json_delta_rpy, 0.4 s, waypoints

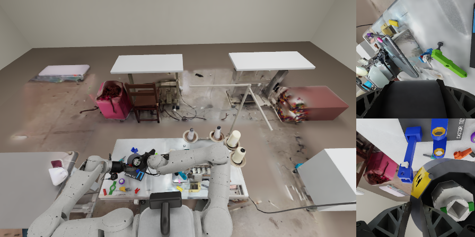R 412 192 286, 52 60 -60, -81 58 -13, 13. L 355 240 238, 17 -77 -61, 52 60 -61, 56. Camera -71 -56 1216, 66 -2 -75, -5 -100 -2

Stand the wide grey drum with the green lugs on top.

{"right": {"position": {"x": -0.5, "y": -0.9, "z": -1.7}, "rotation": {"roll": -0.2, "pitch": 0.2, "yaw": 0.0}, "grip": 0.00}, "left": {"position": {"x": -0.3, "y": -0.8, "z": 0.5}, "rotation": {"roll": -0.1, "pitch": 0.0, "yaw": -0.1}, "grip": 0.85}}
